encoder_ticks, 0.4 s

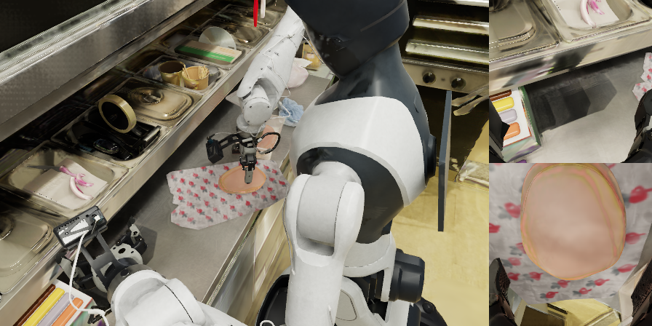R joints -144 67 150 -121 41 45 46, 300 -48 52, 11 7 -99, 61 -80 1, 120. L joints 92 -55 -152 -121 0 -28 -80, 357 448 284, 88 -38 -27, -38 -92 5, 120. Camera -47 676 843, 31 -65 -69, -90 -43 0
407,2808,3752,676,2518,2560,2568,120,3094,1417,315,676,2049,1724,1135,120

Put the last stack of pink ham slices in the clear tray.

395,2825,3749,687,2557,2574,2527,120,3094,1417,315,676,2049,1724,1135,120
